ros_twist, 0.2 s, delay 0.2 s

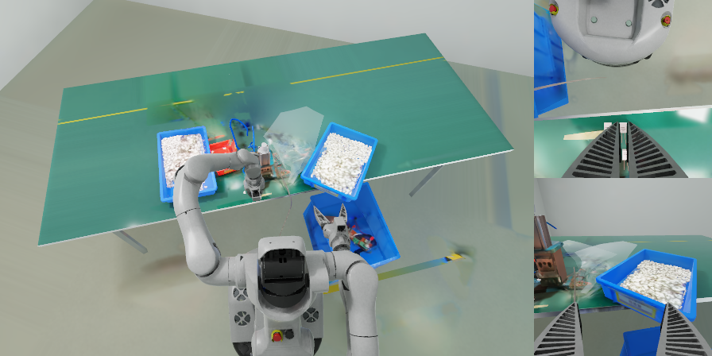R 332 -256 172, 92 1 -38, 2 -100 2, 119. L 478 82 15, 1 -1 -100, -10 100 -1, 9. Camera -187 48 1417, 48 -2 -87, -5 -100 -1

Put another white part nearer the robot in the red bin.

right_twist: {linear: {x: 0.000, y: 0.000, z: 0.000}, angular: {x: 0.00, y: 0.00, z: 0.00}}
right_gripper: {position: 0.119}
left_twist: {linear: {x: -0.002, y: -0.003, z: 0.001}, angular: {x: 0.00, y: 0.00, z: 0.02}}
left_gripper: {position: 0.000}
